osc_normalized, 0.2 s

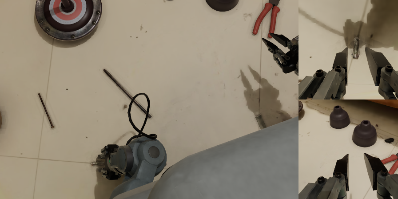R 312 -343 193, 79 21 -57, 26 -97 0, 24. L 171 189 16, 13 44 -89, -96 28 0, 25. Camera 108 58 1191, 16 -6 -99, -35 -94 0

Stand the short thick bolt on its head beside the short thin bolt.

[0.000, 0.000, 0.000, 0.000, 0.000, 0.000, 0.52, 0.002, 0.005, -0.007, 0.000, 0.000, 0.000, 0.52]
